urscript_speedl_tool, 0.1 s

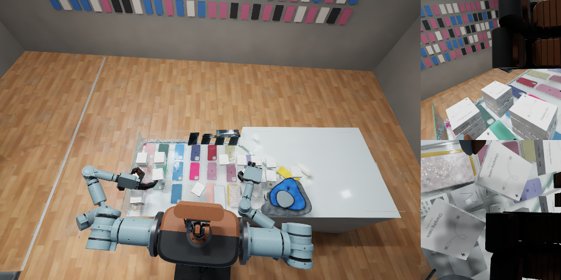R 264 1313 536, -3 100 -7, -70 -7 -71, 104, tips -76 -55 119, -105 -172 114, -82 -186 110, -14 -82 62, 6 -92 53. L -425 1208 498, 6 37 93, 100 2 -7, 147, tips -81 47 121, -118 210 87, -92 222 82, -12 82 61, 8 92 53. Camera 1380, 1 85 53, 100 -1 0

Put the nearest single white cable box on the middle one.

speedl(in_tool([-0.017, 0.006, 0.081, -0.02, 0.00, 0.09]), a=5) # right
rq_move(72) # right
set_thumb([0.000, 0.000, 0.000]) # right
set_index([0.000, 0.000, 0.000]) # right
set_middle([0.000, 0.000, 0.000]) # right
set_ring([0.000, 0.000, 0.000]) # right
set_little([0.000, 0.000, 0.000]) # right
speedl(in_tool([0.000, 0.000, 0.000, 0.00, 0.00, 0.00]), a=5) # left
rq_move(1) # left
set_thumb([0.000, 0.000, 0.000]) # left
set_index([0.000, 0.000, 0.000]) # left
set_middle([0.000, 0.000, 0.000]) # left
set_ring([0.000, 0.000, 0.000]) # left
set_little([0.000, 0.000, 0.000]) # left
